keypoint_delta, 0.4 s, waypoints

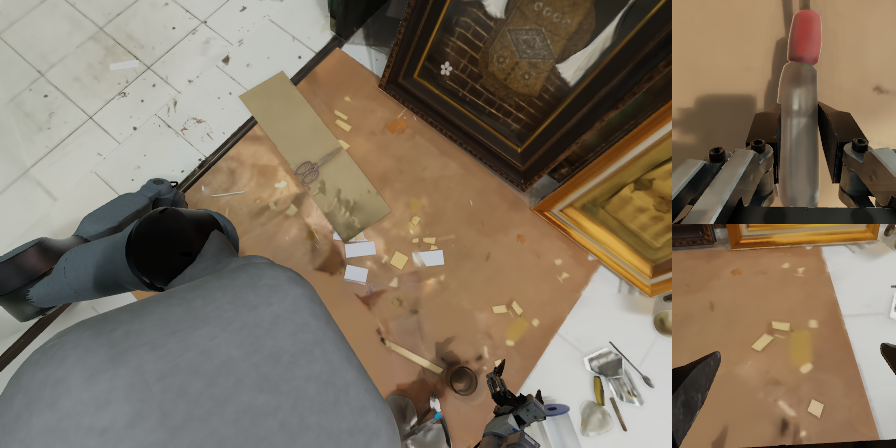R 460 959 -108, 57 55 62, 74 0 -67, 101. L -508 1155 330, -18 98 3, 15 0 99, 22. Camera 1199, 0 96 28, 100 0 0

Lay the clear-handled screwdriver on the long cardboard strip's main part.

L539460548501500481503500527
